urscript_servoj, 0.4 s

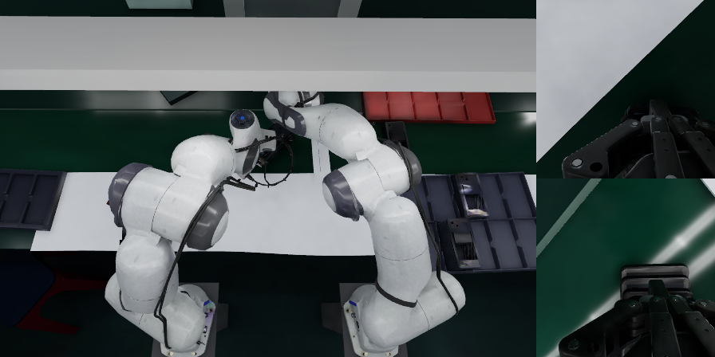R joints 25 47 -5 -83 11 126 -121, 657 -36 43, -7 7 -100, -72 -70 1, 0. L joints -30 21 7 -131 -10 158 30, 516 91 49, 8 -6 -99, 72 70 1, 1. Camera 2 39 1184, 36 0 -93, 1 -100 0
servoj([0.4303, 0.8263, -0.0894, -1.4400, 0.1939, 2.2017, -2.1077]) # right
rq_move(255) # right
servoj([-0.5273, 0.3715, 0.1224, -2.2800, -0.1792, 2.7503, 0.5306]) # left
rq_move(252) # left

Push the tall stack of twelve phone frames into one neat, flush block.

servoj([0.4161, 0.8430, -0.0894, -1.4102, 0.1964, 2.1875, -2.1188]) # right
servoj([-0.5171, 0.3806, 0.1164, -2.2949, -0.1883, 2.7730, 0.5451]) # left
rq_move(254) # left
